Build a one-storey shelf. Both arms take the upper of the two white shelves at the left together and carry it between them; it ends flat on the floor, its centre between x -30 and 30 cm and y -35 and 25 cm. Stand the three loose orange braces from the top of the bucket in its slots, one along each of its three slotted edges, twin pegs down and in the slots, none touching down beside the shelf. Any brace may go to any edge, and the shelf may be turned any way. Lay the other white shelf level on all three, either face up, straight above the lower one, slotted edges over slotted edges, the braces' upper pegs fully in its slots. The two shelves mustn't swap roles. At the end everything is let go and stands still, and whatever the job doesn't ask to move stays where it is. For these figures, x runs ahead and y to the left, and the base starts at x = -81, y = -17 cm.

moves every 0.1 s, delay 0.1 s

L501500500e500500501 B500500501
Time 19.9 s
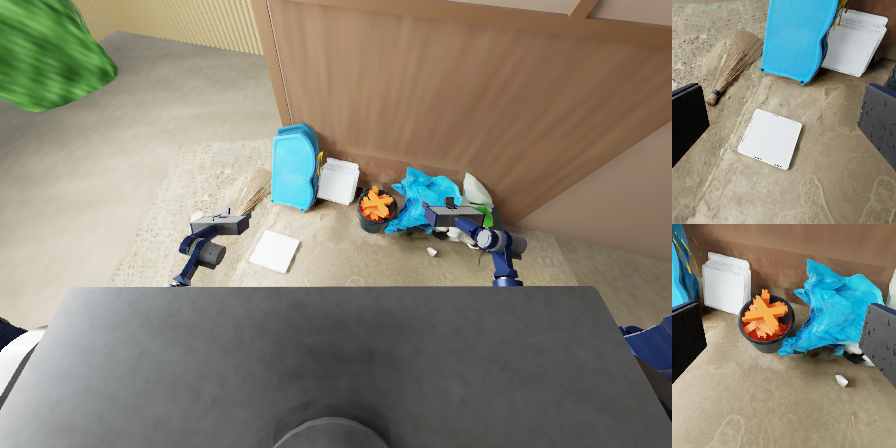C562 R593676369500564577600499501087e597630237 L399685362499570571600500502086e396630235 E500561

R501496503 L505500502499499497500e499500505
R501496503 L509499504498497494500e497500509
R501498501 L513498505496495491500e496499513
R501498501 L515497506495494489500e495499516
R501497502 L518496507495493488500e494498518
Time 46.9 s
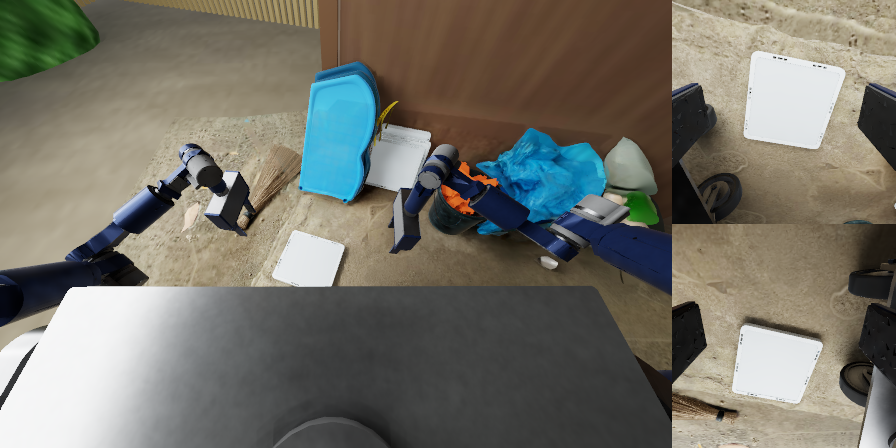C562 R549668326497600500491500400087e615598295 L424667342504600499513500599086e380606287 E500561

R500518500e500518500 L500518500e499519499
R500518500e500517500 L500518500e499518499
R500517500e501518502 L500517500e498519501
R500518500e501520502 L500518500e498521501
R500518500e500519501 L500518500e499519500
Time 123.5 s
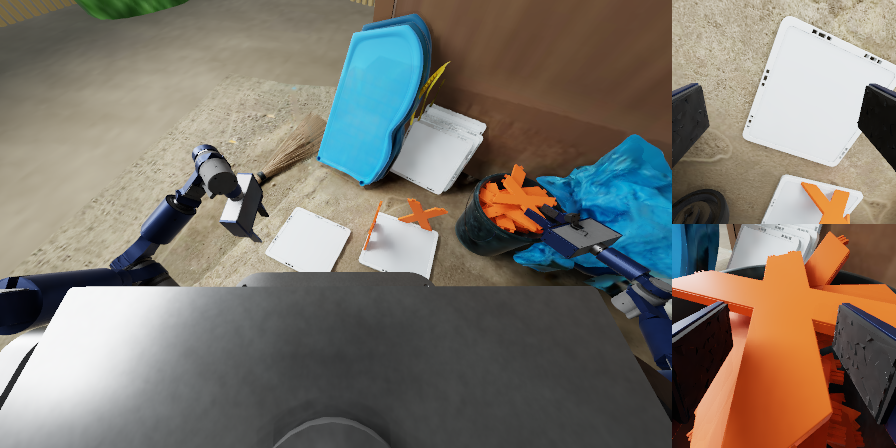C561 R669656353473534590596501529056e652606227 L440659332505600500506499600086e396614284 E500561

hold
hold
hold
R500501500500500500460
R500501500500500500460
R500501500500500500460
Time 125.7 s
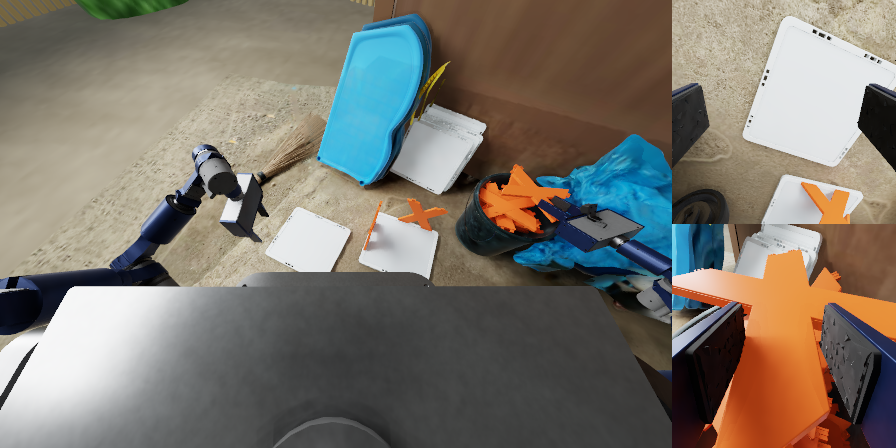C561 R668643352473535590596500529041e657599222 L440659332505600500506499600086e396614284 E500561

R500475500
R500465500
R501467500
R501472500
R500481499
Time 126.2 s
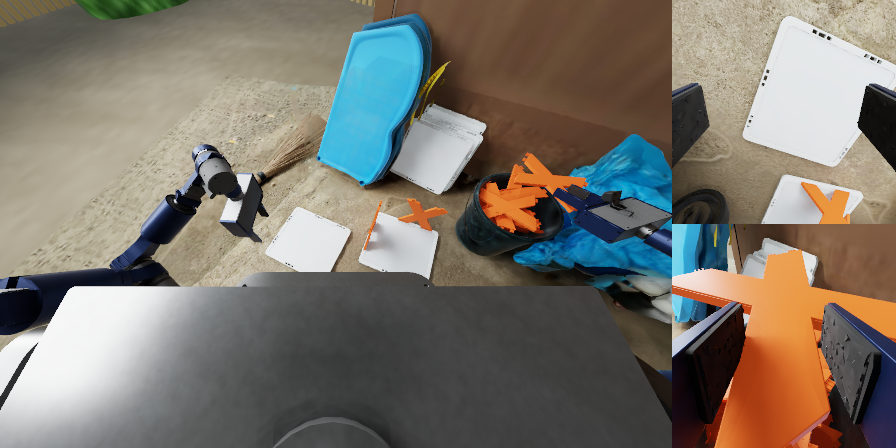C561 R669628353473535590596501529041e662590219 L440659332505600500506499600086e396614284 E500561

R500488499e501497497
R500495500e499502499
hold
hold
hold
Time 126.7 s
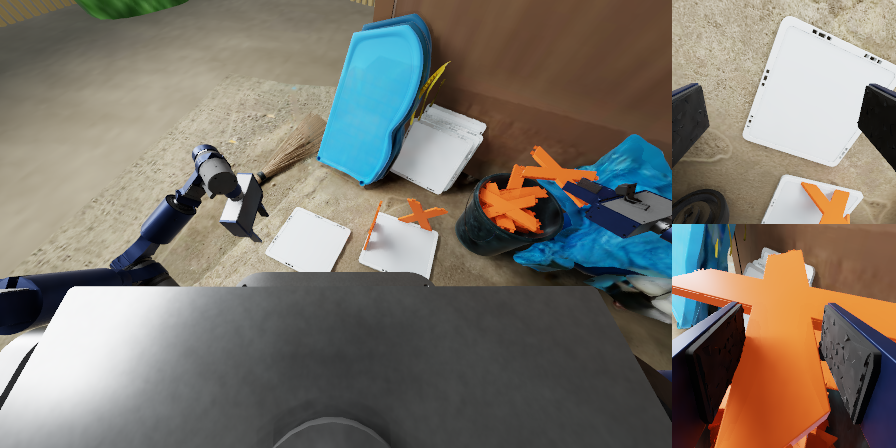C561 R669623353473534590596501528041e663587217 L440659332505600500506499600086e396614284 E500561

Re501499500
Re502497500
Re502497500
Re501498500
hold
hold
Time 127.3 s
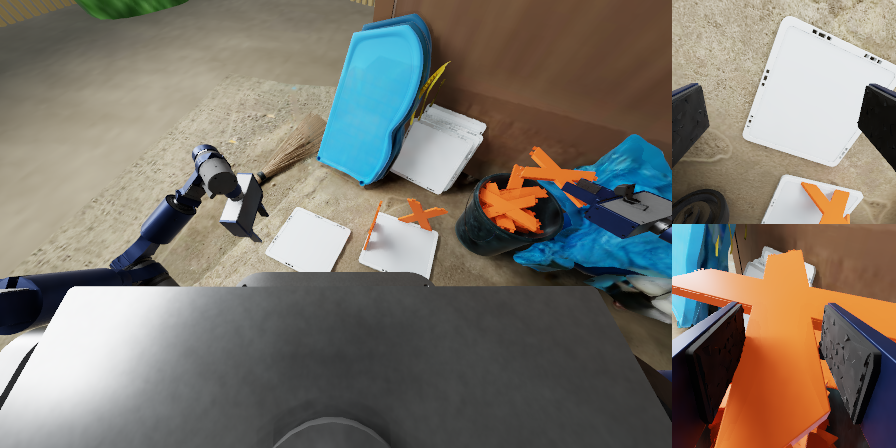C561 R669623353473535590596500529041e664586217 L440659332505600500506499600086e396614284 E500561

hold
hold
Re501499500
Re502497500
Re502497500
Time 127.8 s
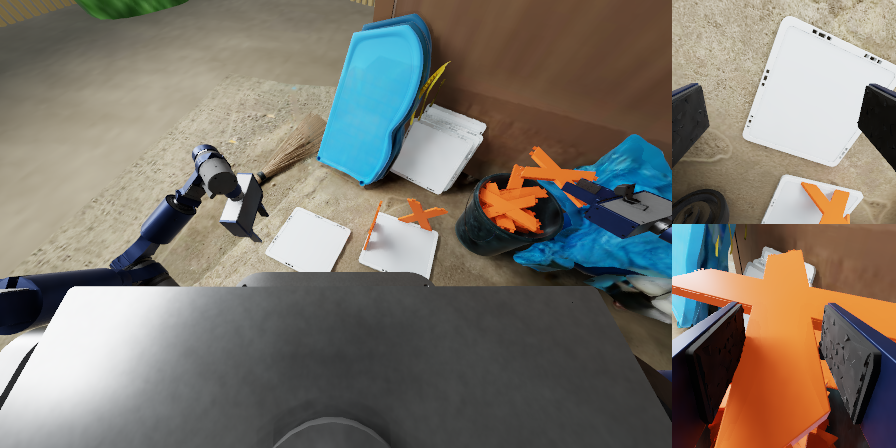C561 R669623353473534590596500529041e664586217 L440659332505600500506499600086e396614284 E500561

Re501499500
hold
hold
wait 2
R500494500
R500488500
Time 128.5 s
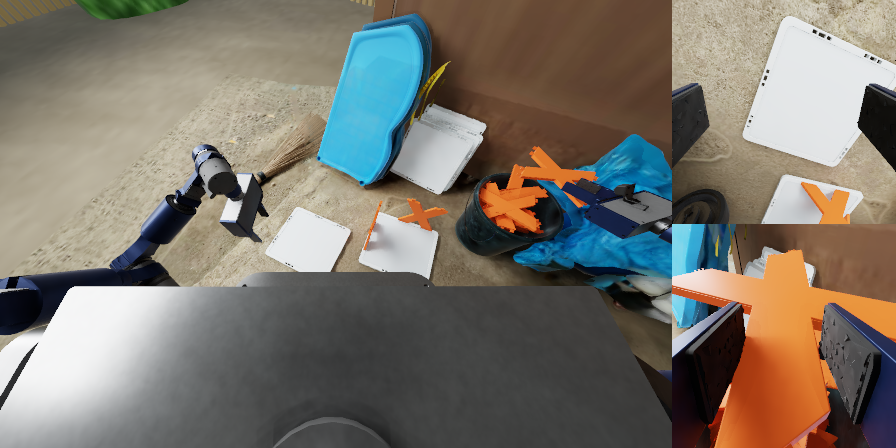C561 R669623353473534590596500529041e664585217 L440659332505600500506499600086e396614284 E500561

R500489500
R500491500
R500495500
hold
hold
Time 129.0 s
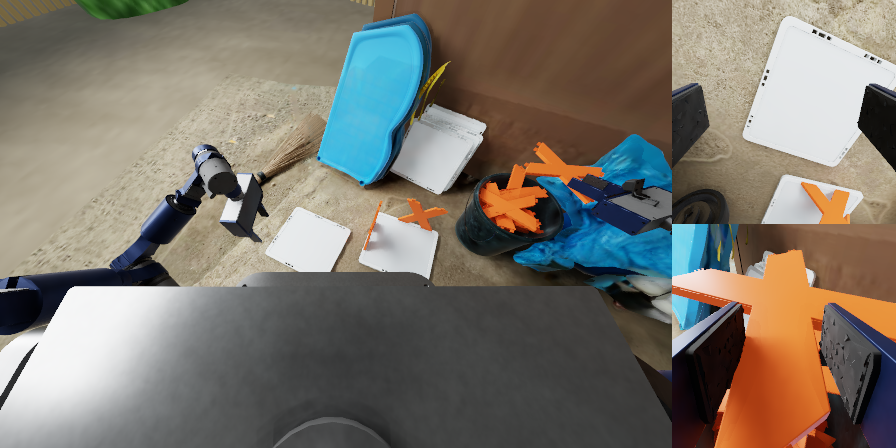C561 R669618353473535590596500529041e666581217 L440659332505600500506499600086e396614284 E500561

hold
Re500501500
R500501501e500501501
Re500501501
Re500501500
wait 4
Re500500500
R502502500499501500490e500500500
R504505500498502500490e500501500
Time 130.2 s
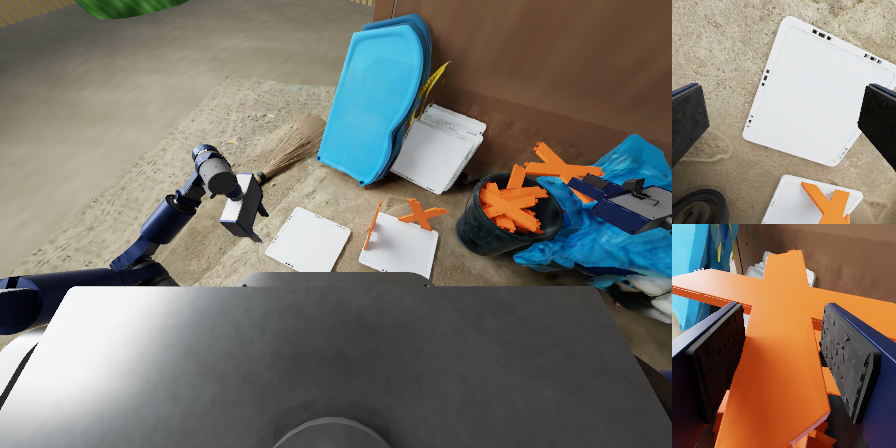C561 R669618353473535590596501528041e666581217 L440659332505600500506499600086e396614284 E500561

R505507500498503499490e500501500
R507508500497504499490e500501500
R509510500496504499490e500501501
R512511500496505498490e500501501
R514511500496506498490e500501500
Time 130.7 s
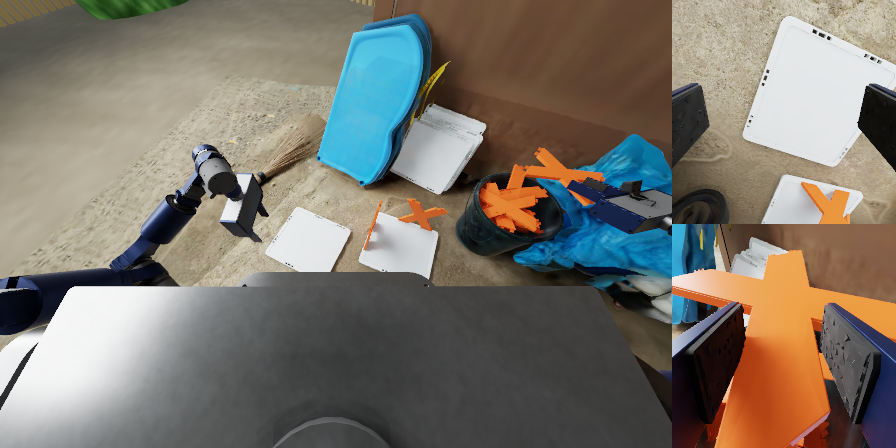C561 R673622353480541589598501522041e666581217 L440659332505600500506499600086e396614284 E500561

R516510500497507498490e500500500
R518510500497508498490e500501500
R520510500497509498490e500501500
R522507501498510497490e500501500
R523505500498510497490e500501500
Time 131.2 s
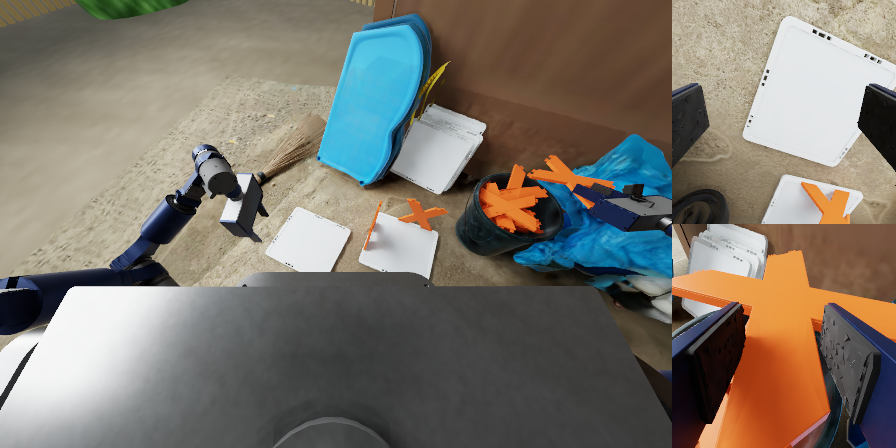C561 R683628353496546589600498506041e666582217 L440659332505600500506499600086e396614284 E500561

R524503500499510496490e500501500
R526500500501510496490e500501500
R526496501502510496490e499501500
R526492501503511495490e499502500
R525488501505510495490e499501499
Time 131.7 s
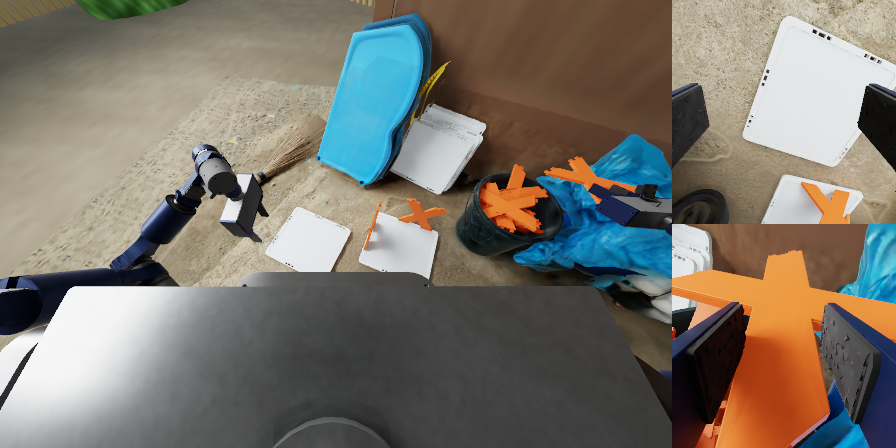C561 R695628353514546588599493488041e666582217 L440659332505600500506499600086e396614284 E500561

R523485502506509495490e500501500
R521482502507508495490e500501500
R518478503509507494490e499501500
R514476504510506495490e499502500
R510473505510503494490e499502500
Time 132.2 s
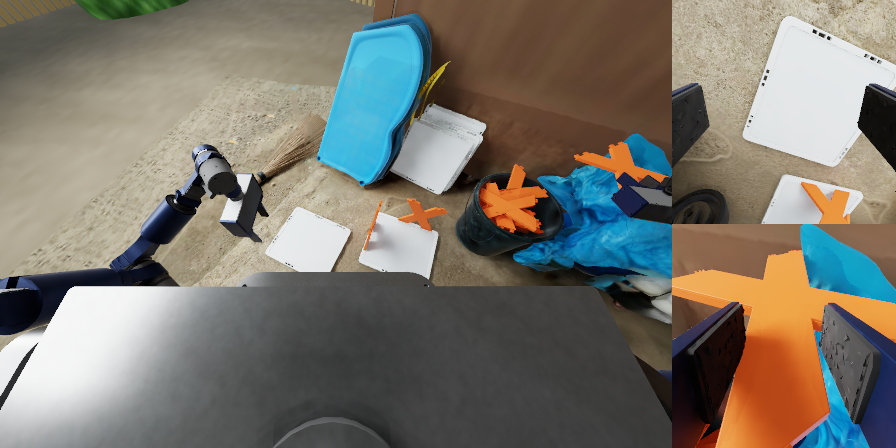C561 R708617355534530589594487468041e665582217 L440659332505600500506499600086e396614284 E500561

R507471505511501494490e500501500
R502470505512500496490e500501500
R497471505512499496490e499501500
R492472506511496496490e500501500
R487472506510494497490e501499499
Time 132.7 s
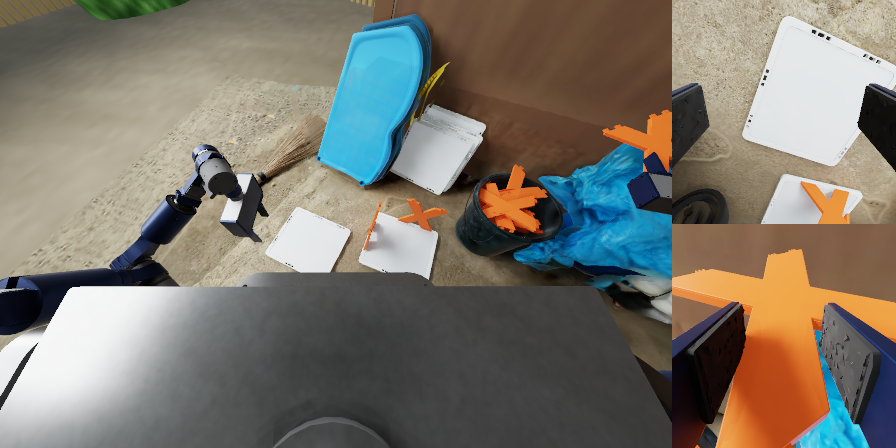C561 R704603351539509592592487462041e655584211 L433660332505600500509499600086e388614285 E500561

R483476506509493495490e498505499 L500503500
R479479506508492496490e498504500
R476483506506490498490e499502500
R473487505505489498490e499502500
R472492504503488497490e499502500
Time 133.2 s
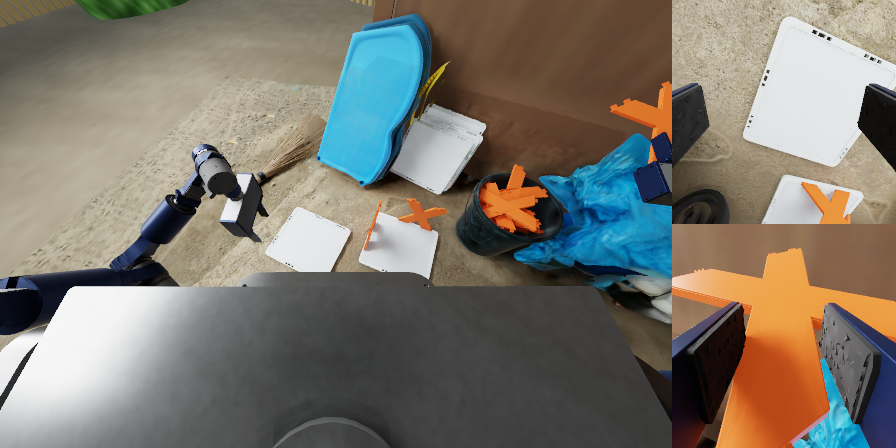C561 R699589361521490597597489478041e665583217 L440659332505600500507499600086e396614284 E500561

R471496503501488499490e500501500
R471500502500488498490e500501500
R471505501498488499490e500502500
R472510500496488500490e499502500
R475513499495489500490e500501500
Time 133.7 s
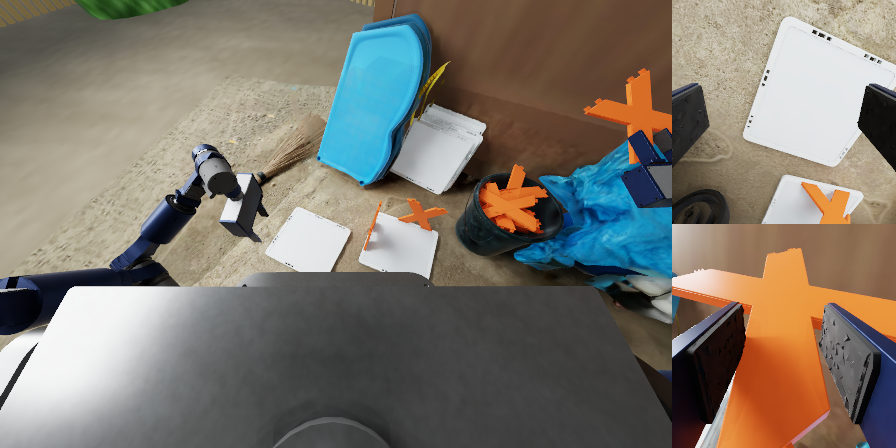C561 R683588362498490600599489501041e664584216 L440659332505600500507499600086e396614284 E500561

R478516498494490500490e500501500
R480518497492491500490e500501500
R482520496491492500490e499501500
R485522495491493500490e499502500
R489523494491494500490e500501500
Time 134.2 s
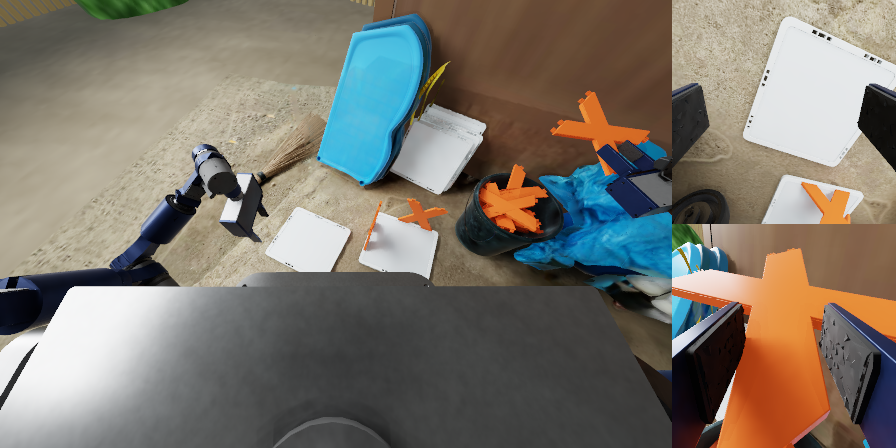C561 R672598360480504598598491520041e664584216 L440659332505600500507499600086e396614284 E500561

R491522494491495500490e500501500
R493522493490497500490e500501500
R496521493491498500490e500501499
R498520493491498500490e500501500
R499519493492498500490e500501501
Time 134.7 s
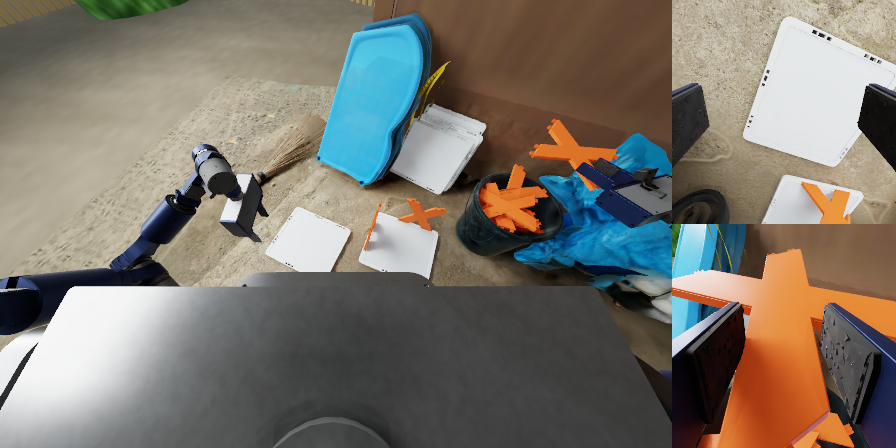C561 R668609357473521594596497528041e664584216 L440659332505600500507499600086e396614284 E500561

R500516494493499500490e500501500
R501514495493500500490e500501500
R501512495495500499490e500501500
R501509496496500500490e500501499
R501507497497500500490e500501500
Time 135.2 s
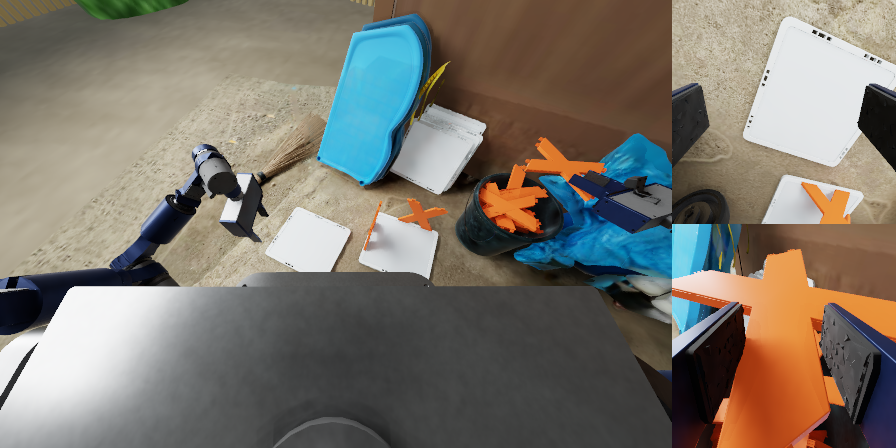C561 R668617354473533590596500529041e664584216 L440659332505600500507499600086e396614284 E500561

R501504498e500501500
R500502499e500501500
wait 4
B499504495
B498509489
B498514485
B498517482
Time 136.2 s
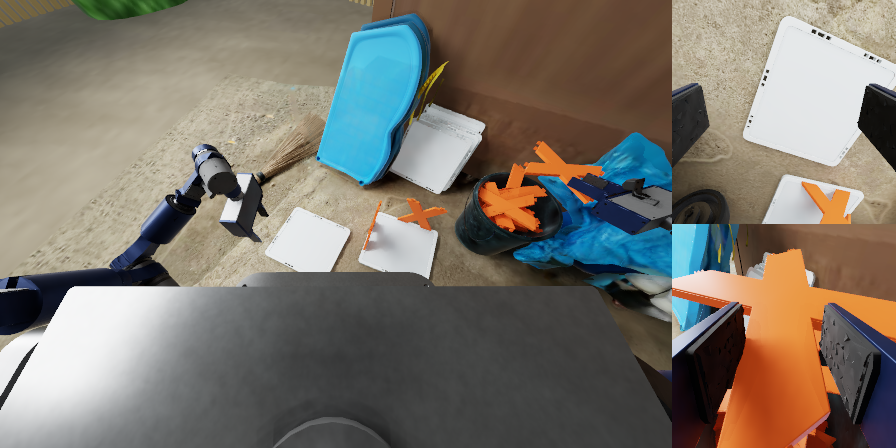C561 R669618352473534590596500529041e663585216 L440659333505600500507499600086e395614285 E500561

B498518481
B499518481
B499518481
B499519480
B498519480
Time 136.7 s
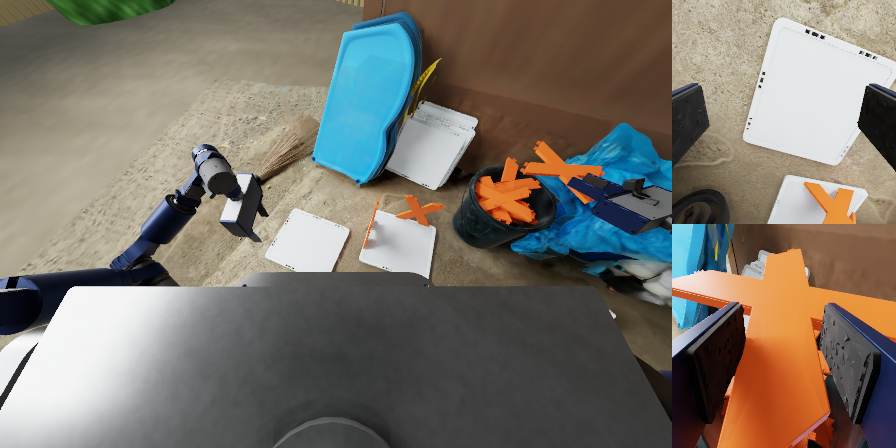C562 R663622347475534591597500526041e654588211 L434663334505600500510499600086e388618287 E500561

B498519480
B498519480
B498518480
B499518481
B499518481
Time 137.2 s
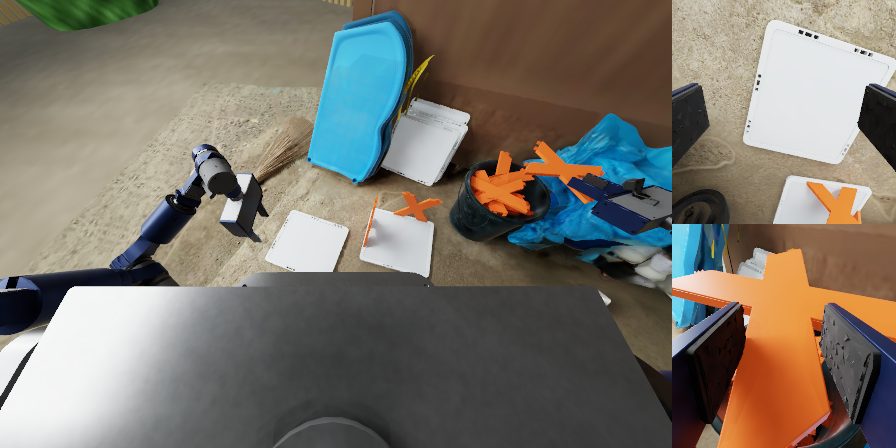C562 R667618350474534590596500527041e660585214 L438660334505600500508499600086e393615286 E500561

B499518481
B498518480
B498518480
B498518480
B498519480
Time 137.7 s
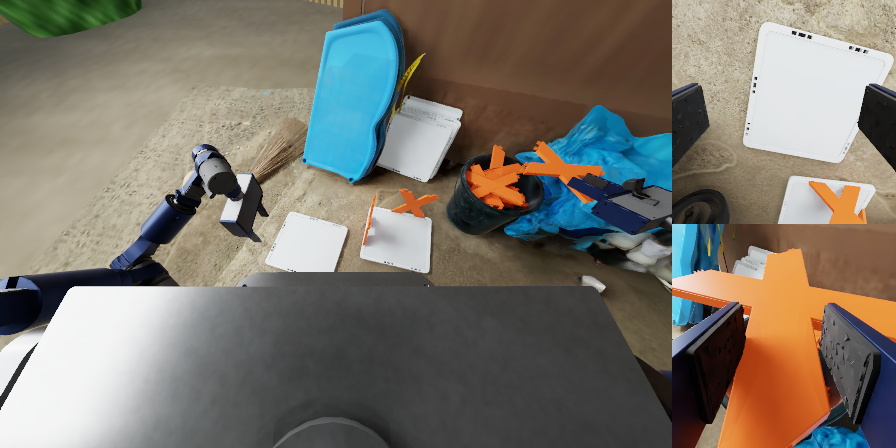C562 R665620352474534590596500527041e658586216 L436661336505600500509499600086e391616289 E500561

B498519481
B498519481
B499518481
B499518480
B499518480
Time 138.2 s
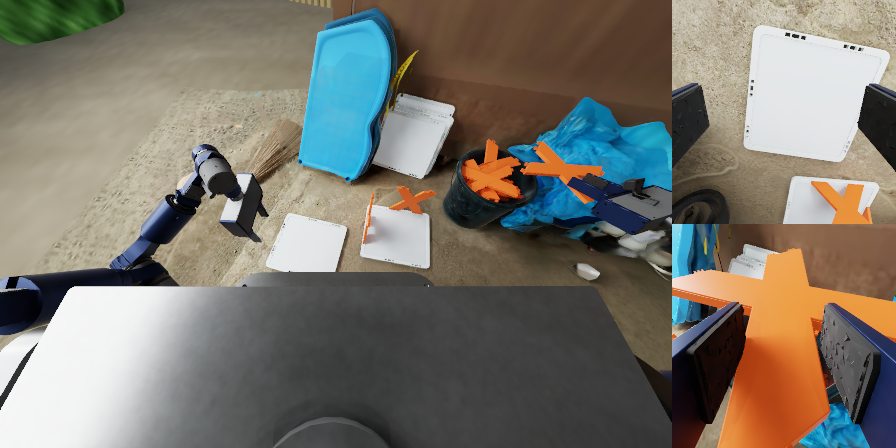C562 R669618348474534590596500528041e662584211 L440659330505600500508499600086e395614283 E500561

B498518480
B498518480
B498518481
B498518481
B498518481
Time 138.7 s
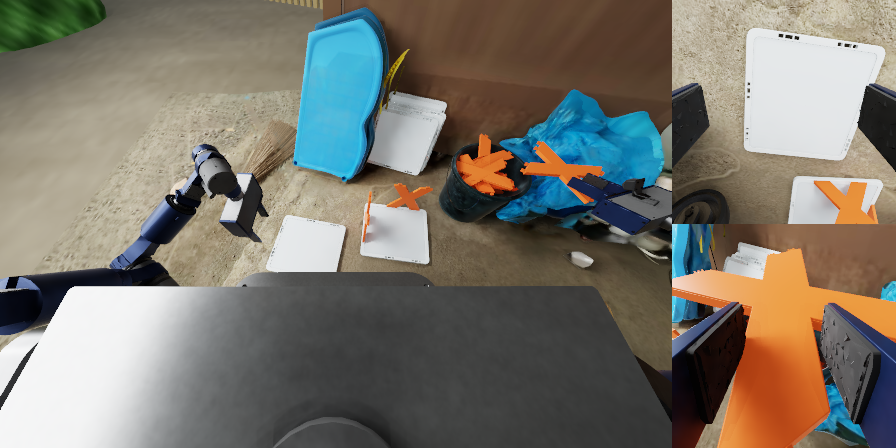C562 R670615349473534590596500528041e664581213 L441656331505600500507499600086e396611283 E500561

B498519480
B498519480
B499514486
B499509491
hold
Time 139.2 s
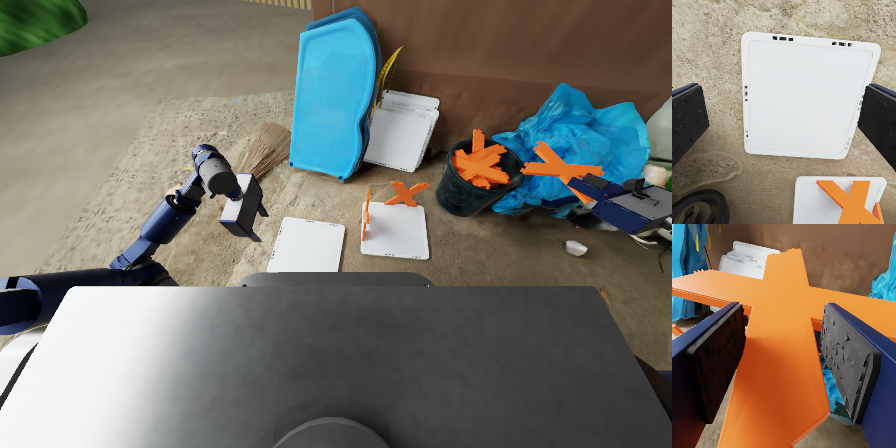C561 R664618352473534590596500528041e658584215 L435659333505600500508499600086e391614285 E500561

hold
hold
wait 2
R503492499499500497490
R506483498500499494490
R512479496500497484490
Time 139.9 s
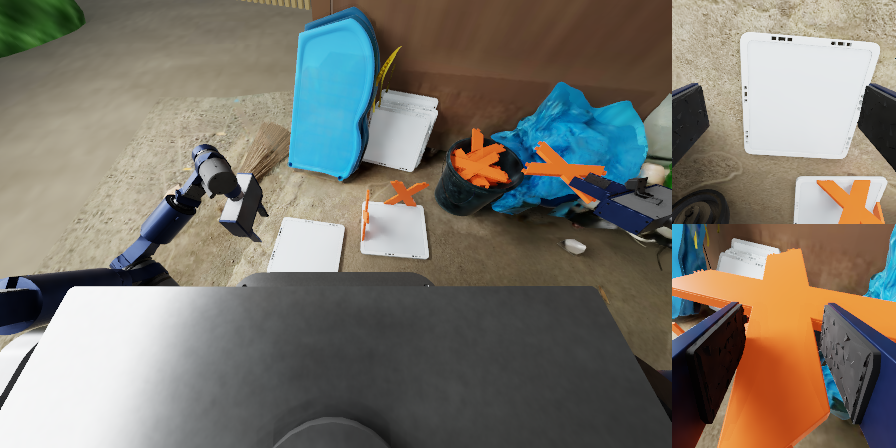C561 R665615352474535590596498529041e659581215 L435659333505600500507499600086e391614285 E500561

R518478494500495474490
R516479497500493472490
R511482500499492473490
R505485503499491473490
R501487506499489474490
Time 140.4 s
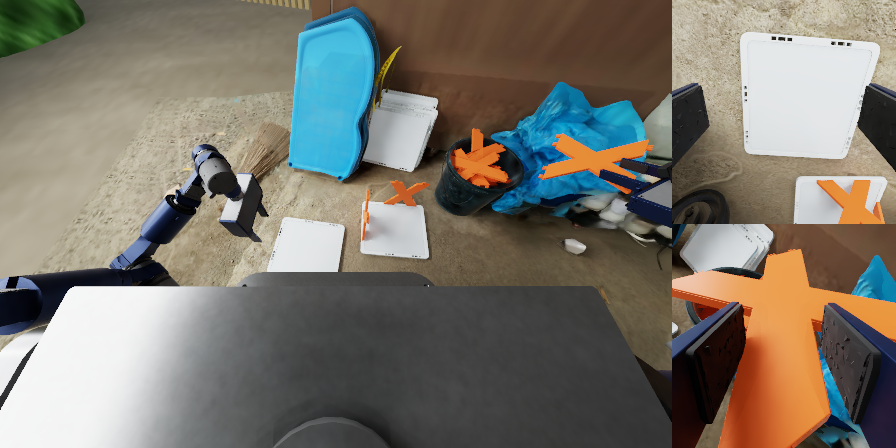C561 R672605350482544588583460538041e663571214 L435659333505600500507499600086e391614285 E500561

R495491509499487474490
R491494511499487475490
R485499512498486476490
R480503513498484476490
R474510514498482477490
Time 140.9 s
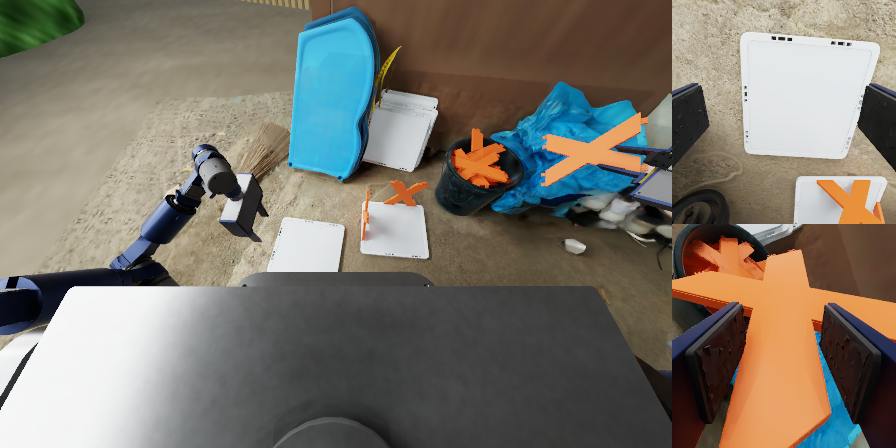C561 R668601356485555582537426556041e667554222 L435659333505600500507499600086e391614285 E500561

R470515514498482478490
R464523511498481480490
R459529509498479481490
R456535505498480482490
R453538503498480484490
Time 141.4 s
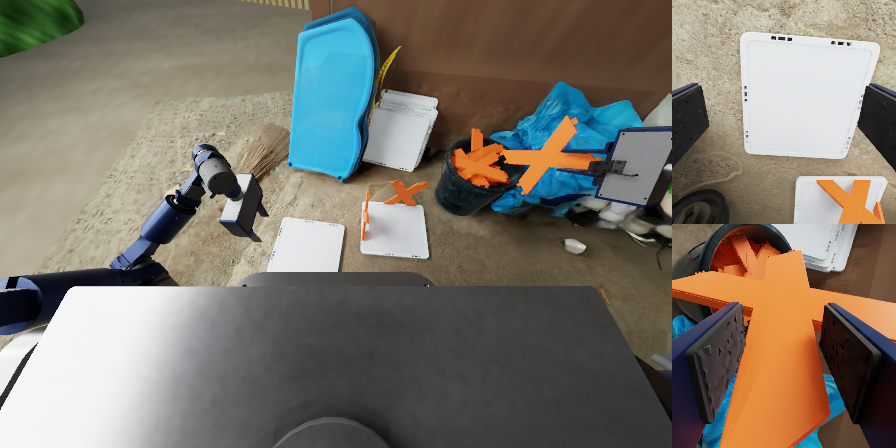C561 R649611362480564574484423562041e666531240 L435659333505600500507499600086e391614285 E500561

R453539499498480486490
R455539495498482489490
R459536493499484491490
R462534491499485492490
R460536488499485492490
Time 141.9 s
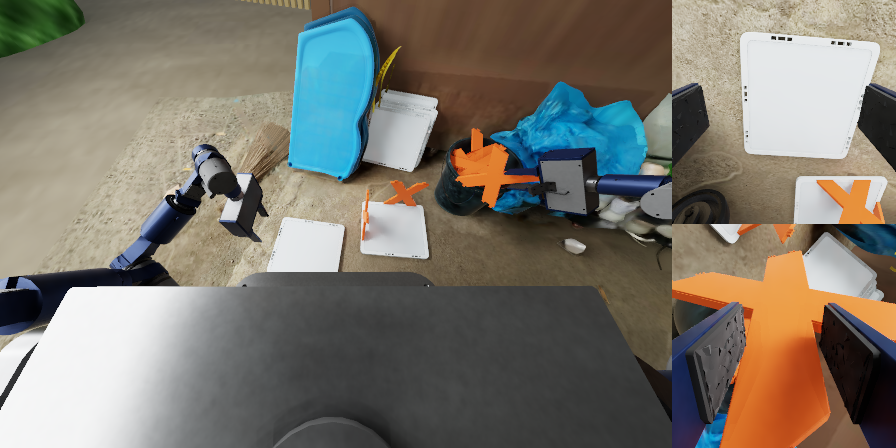C561 R626631361471570565448432551041e658522264 L435659333505600500507499600086e391614285 E500561

R459537486499486493490
R459539482499486494490
R459539480499486495490
R460539478499487496490
R460539476499487496490
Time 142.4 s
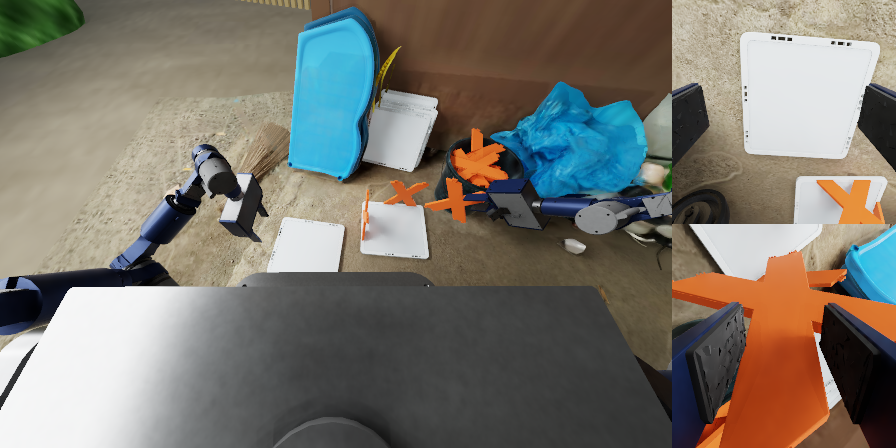C561 R604650352463575555428440534041e640523292 L435659333505600500507499600086e391614285 E500561

R461538474499487497490
R462538473499488498490
R463538472499489498490
R463538471499489498490
R470537475499491499490
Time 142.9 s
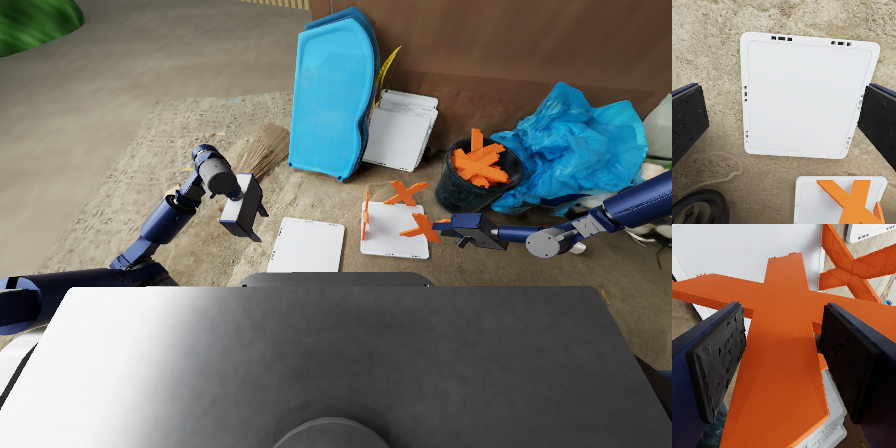C561 R583671337456578544418444516041e627538307 L435659333505600500507499600086e391614285 E500561

R477535479499493500490
R488526489500497500490
R497518497
R500509500
R500502500
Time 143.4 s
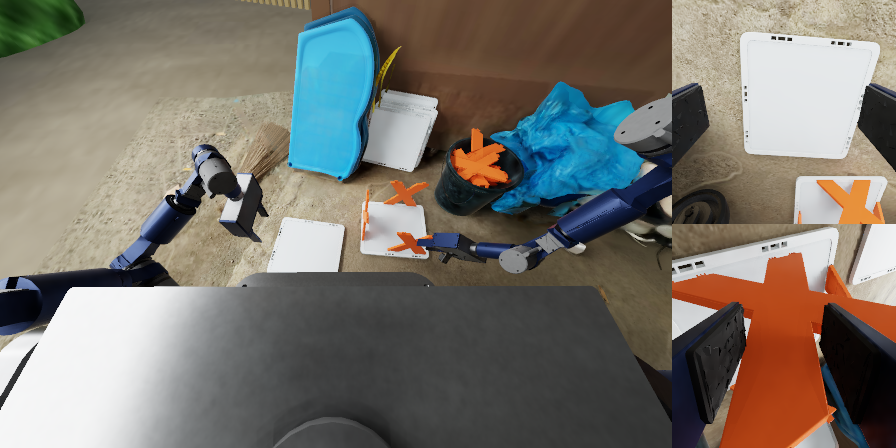C561 R576684331453578541417445510041e621553311 L435659333505600500507499600086e391614285 E500561

hold
hold
R498501500500499500490
R497502499499498500490
R497503499
R496503500500499499490
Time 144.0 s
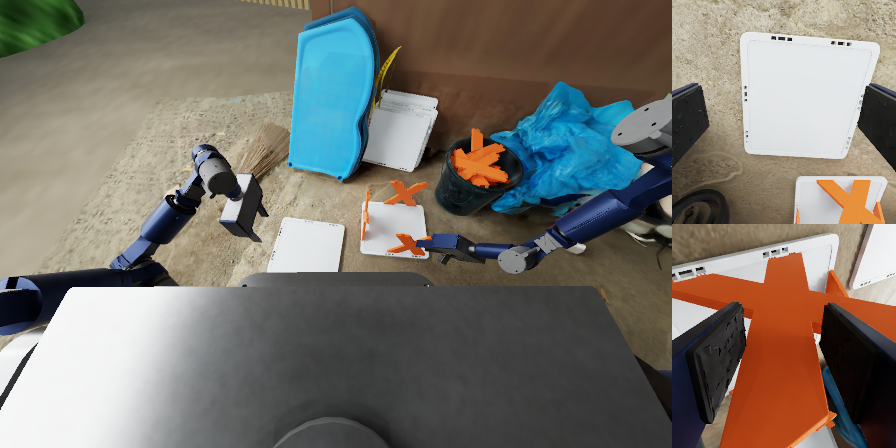C561 R575685330452579539417445509041e621553311 L435659333505600500507499600086e391614285 E500561

R497503500
R498503500
R500504500
R500503500
R500503499
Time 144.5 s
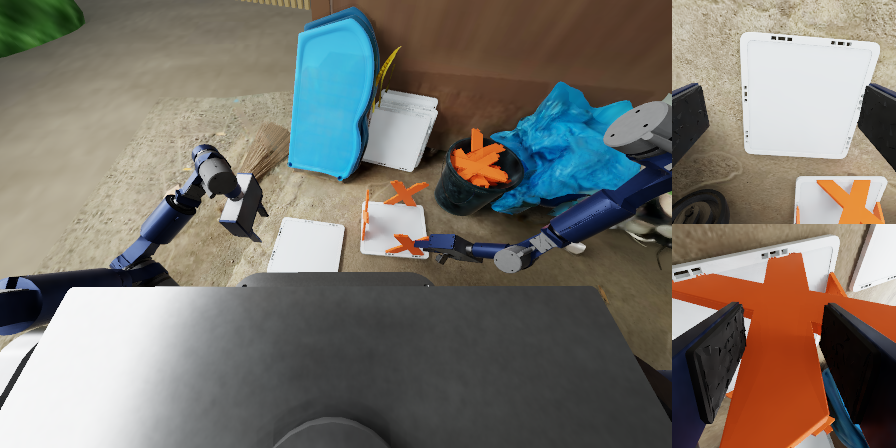C561 R574687330453579539416446508041e620554311 L435659333505600500507499600086e391614285 E500561

R500502500
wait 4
R501502499
R502503499
R501504500
R500504500
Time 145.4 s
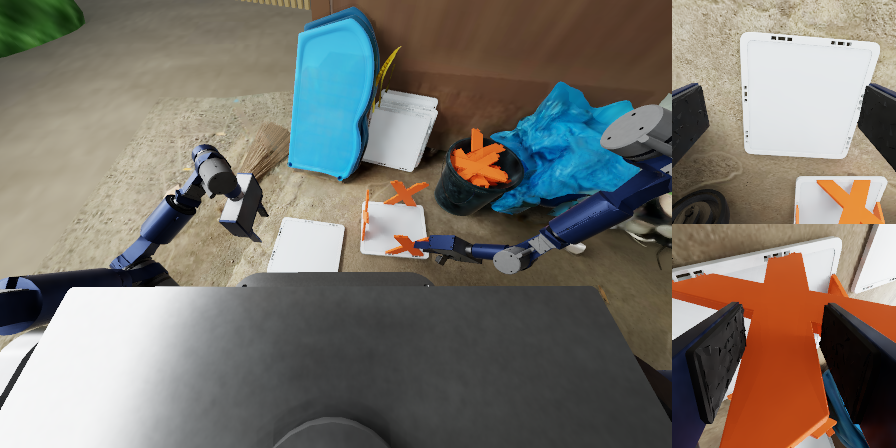C561 R574688330453579539416446508041e620555311 L435659333505600500507499600086e391614285 E500561

R500503499
R500503500
R500502500
hold
hold
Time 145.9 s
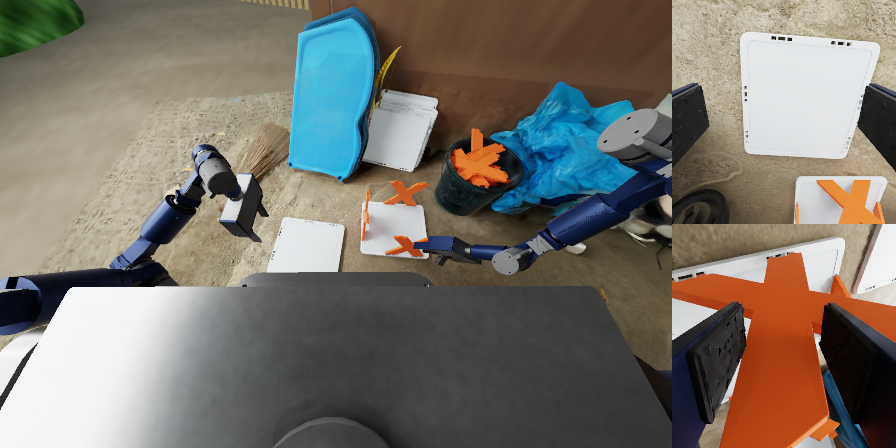C561 R575689330453579539416446508041e620557311 L435659333505600500507499600086e391614285 E500561

hold
R500502500
R500503500
R500503500
R500502500
R500502500
R500503501
R500503501
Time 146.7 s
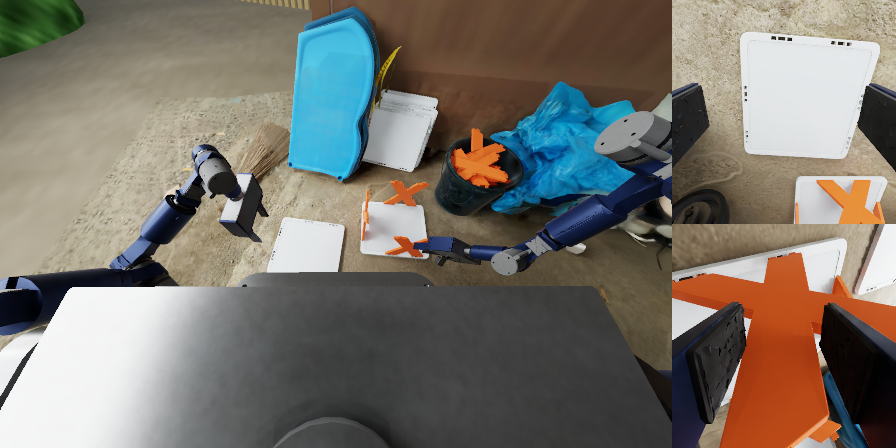C561 R575690330453579539416446508041e620558311 L435659333505600500507499600086e391614285 E500561

R500503500
R500503500
R500504500
R500503500
hold
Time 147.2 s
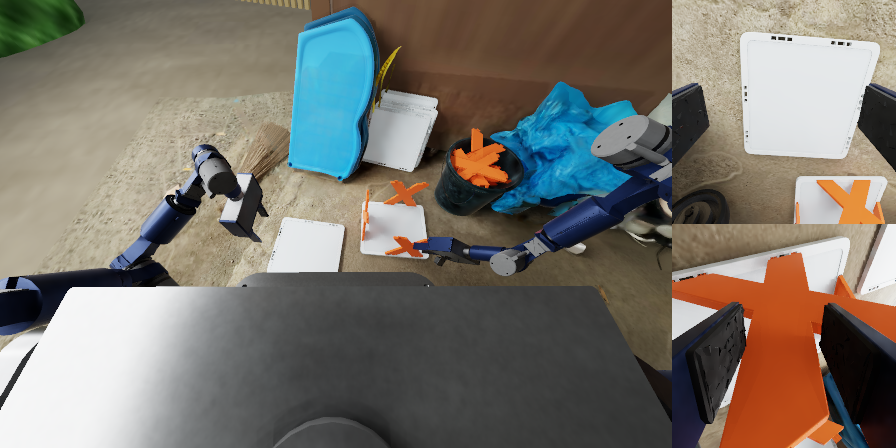C561 R575691330453579539416446508041e620559311 L435659333505600500507499600086e391614285 E500561

hold
hold
R500501500
R500503501
R500503500
R500503500499499500490
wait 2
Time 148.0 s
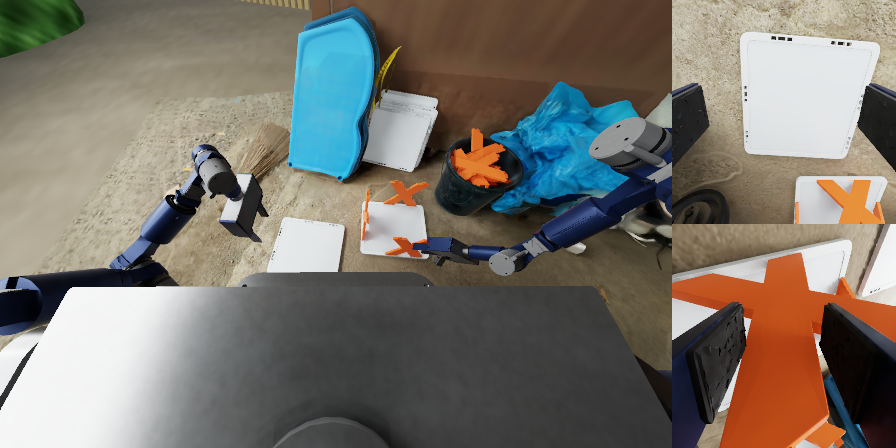C561 R575692330453579538416446508041e620560311 L435659333505600500507499600086e391614285 E500561

hold
hold
R500500500500500500515
R500500500500500500515
R500501500500500500509
hold
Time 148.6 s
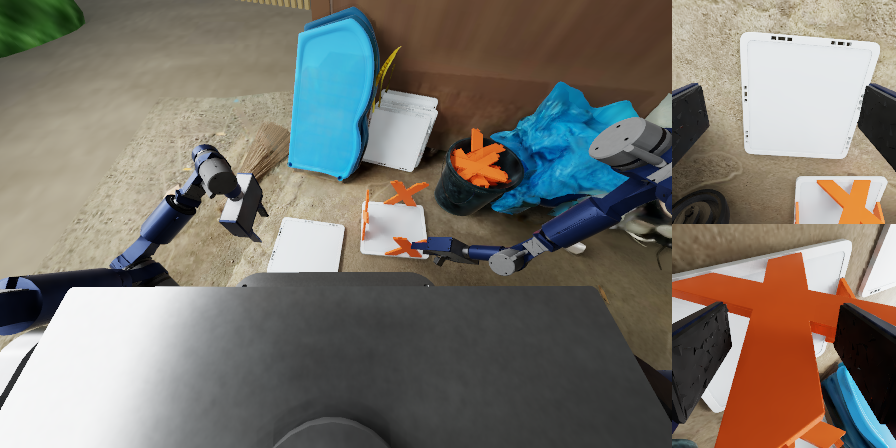C561 R575692330452579538416446508057e620560311 L435659333505600500507499600086e391614285 E500561

hold
hold
R502495495
R504490490
R505485485
R507481480
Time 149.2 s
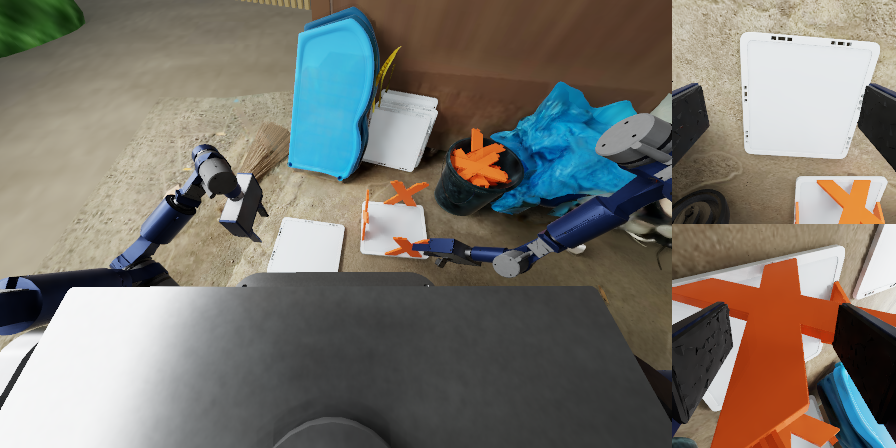C561 R575689327452579538417445508056e621558311 L435659333505600500507499600086e391614285 E500561

R507483482
R506486486
R503493493
hold
hold
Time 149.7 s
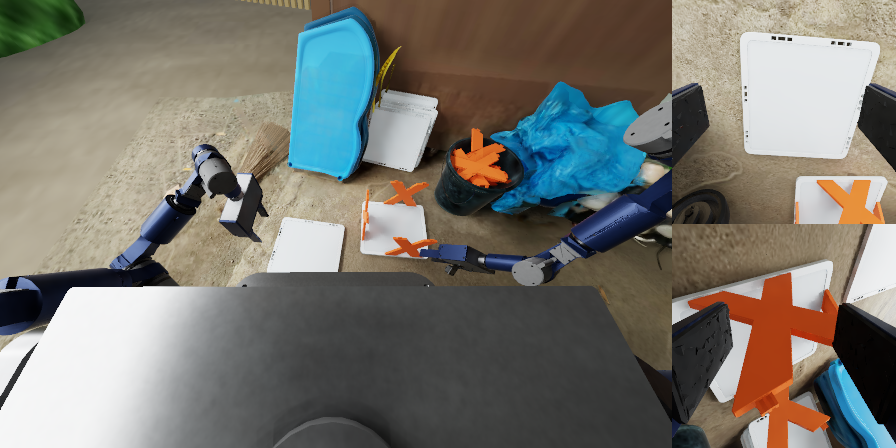C561 R577682320452579537417445508056e624552309 L435659333505600500507499600086e391614285 E500561

hold
R499491500500500500531
R499481500500500500531
R492466501500499496509 L502502501
R486454502499498493500 L504503502500501500500
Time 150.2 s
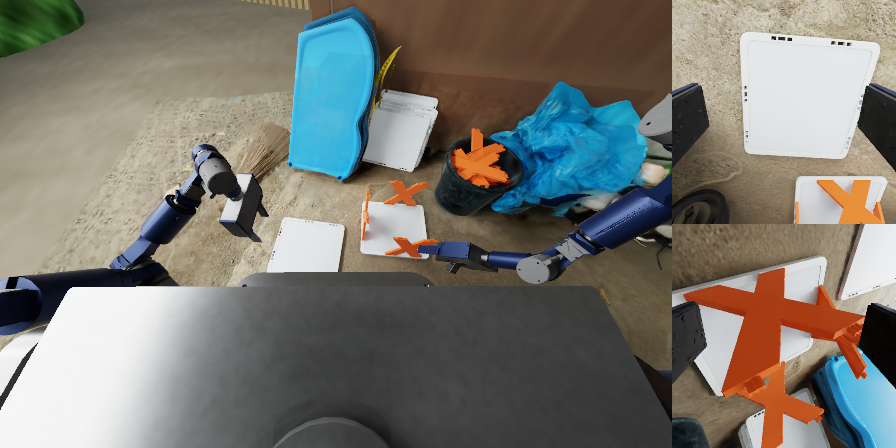C561 R577676320453580538416447508087e622545309 L435659333505600500507500600086e391614285 E500561

R478455504499494490500 L505505504500502500500
R473461504499490487500 L506506505500503500500
R468469504499484486500 L508506505500503501500
R465476504500480485500 L509507505500502501500
R467484503500478486500 L508506505501502500500
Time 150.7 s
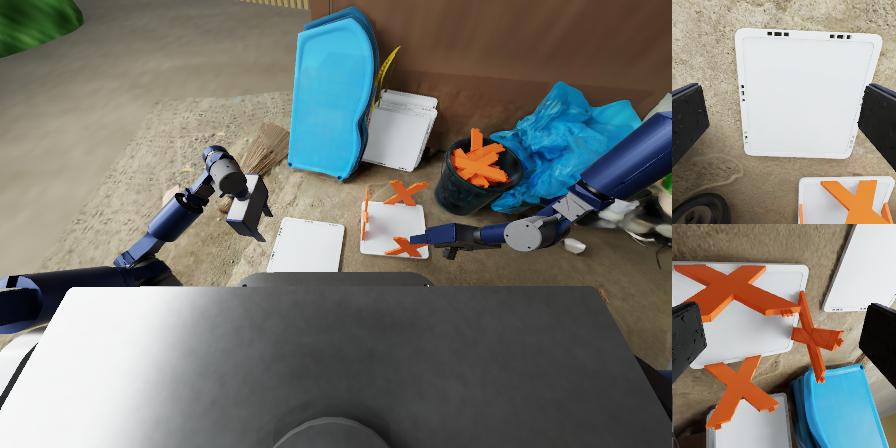C561 R566657321464589529407464495087e595517310 L438662335504600499511500599086e393613286 E500561

R470489503500476487500 L507506505500502500500
R473493503500475488500 L506506505500502500500
R475497502500475489500 L506505505500502500500
R477500502500475491500 L506505504500502500500
R478502502500475491500 L506504503
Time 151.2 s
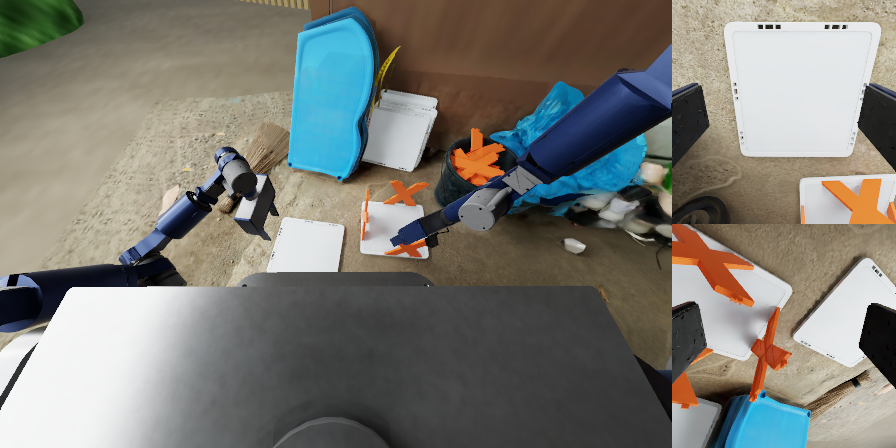C561 R548651323477596515414487450087e565505299 L442665338504600499515500599086e395613288 E500561

R479504501500475491500 L505504503500502500500
R480506501499475492500 L505504503
R482509502499475492500 L504504503500501500500
R483511501499474492500 L504504503500502500500
R483514501499474493500 L504504503
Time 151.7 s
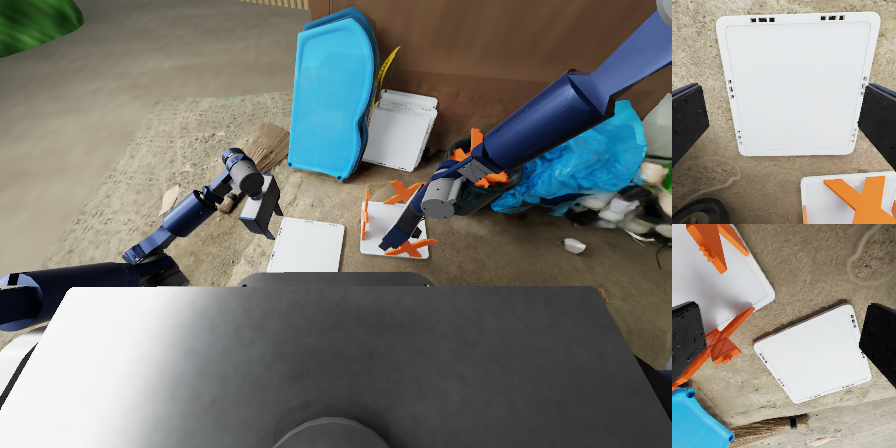C561 R538654324488599505447498415087e560509299 L444667339504600499518500598086e397612289 E500561

R484518501499475493500 L504503503
R486525500499482495500 L503503502500501500500
R488530500499489497500 L503503502
R494524499499495499500 L502502501
R498516499
